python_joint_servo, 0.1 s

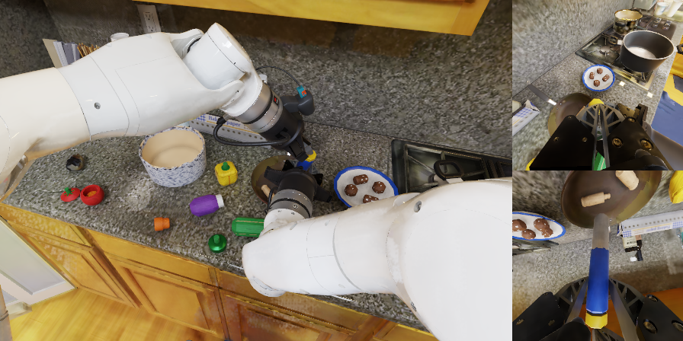R joints 49 -98 -54 -111 -1 56 37, 588 -21 183, 97 -7 -23, 12 97 22, 27. L joints -45 -69 45 -74 -110 37 -34, 566 -24 238, 31 -56 -77, -87 -49 0, 0. Camera 87 -15 668, 68 15 -72, 21 -98 0
right.servo_j([0.851, -1.712, -0.949, -1.937, -0.018, 0.973, 0.653])
right.gripper.move(0.027)
left.servo_j([-0.794, -1.199, 0.783, -1.296, -1.928, 0.646, -0.587])
left.gripper.move(0.000)

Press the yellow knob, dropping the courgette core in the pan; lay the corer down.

right.servo_j([0.851, -1.712, -0.949, -1.937, -0.018, 0.972, 0.653])
right.gripper.move(0.000)
left.servo_j([-0.853, -1.181, 0.783, -1.301, -1.918, 0.688, -0.629])
